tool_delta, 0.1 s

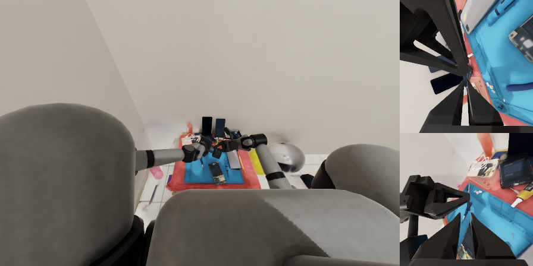R 99 552 423, -84 50 21, 52 66 54, 20. L 57 559 450, 42 64 64, -37 76 -53, 6. Base. Camera 667, 0 71 71, 100 0 0

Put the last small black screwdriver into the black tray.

R501499505500500500501 L500500500500500500495 B500500500
